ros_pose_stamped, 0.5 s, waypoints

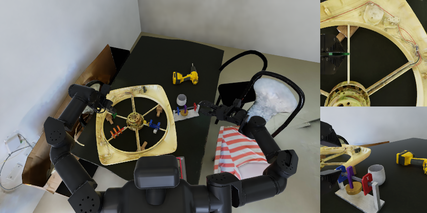R 560 -297 202, 60 70 -38, -33 -22 -92, 47. L 592 287 142, 24 -10 -97, -37 -93 1, 5. Camera -105 -22 1185, 57 -1 -82, -4 -100 -2
right_pose: {position: {x: 0.5605, y: -0.2967, z: 0.2020}, orientation: {x: -0.764, y: 0.330, z: -0.164, w: 0.530}}
right_gripper: {position: 0.0471}
left_pose: {position: {x: 0.5916, y: 0.2870, z: 0.1417}, orientation: {x: 0.973, y: -0.187, z: 0.128, w: 0.028}}
left_gripper: {position: 0.0048}

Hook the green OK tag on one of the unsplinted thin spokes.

right_pose: {position: {x: 0.5595, y: -0.2962, z: 0.2002}, orientation: {x: -0.764, y: 0.332, z: -0.162, w: 0.529}}
right_gripper: {position: 0.0485}
left_pose: {position: {x: 0.5919, y: 0.2875, z: 0.1371}, orientation: {x: 0.973, y: -0.188, z: 0.128, w: 0.027}}
left_gripper: {position: 0.0000}
